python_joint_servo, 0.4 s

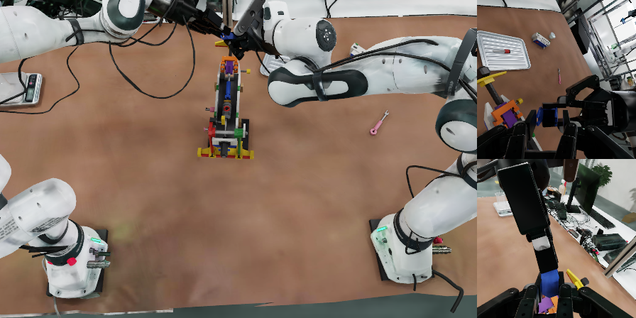R joints 23 8 24 -123 8 185 -25, 520 6 393, 54 63 -56, 82 -54 19, 24. L joints 34 41 -82 -105 -11 143 5, 527 28 414, -7 -82 -56, -48 -47 74, 41. Camera -271 20 1221, 43 -2 -90, -4 -100 0
right.servo_j([0.401, 0.134, 0.412, -2.139, 0.135, 3.232, -0.435])
right.gripper.move(0.024)
left.servo_j([0.594, 0.708, -1.438, -1.830, -0.184, 2.499, 0.092])
left.gripper.move(0.041)

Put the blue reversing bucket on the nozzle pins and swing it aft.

right.servo_j([0.401, 0.135, 0.413, -2.139, 0.135, 3.233, -0.435])
right.gripper.move(0.000)
left.servo_j([0.590, 0.731, -1.440, -1.828, -0.182, 2.499, 0.102])
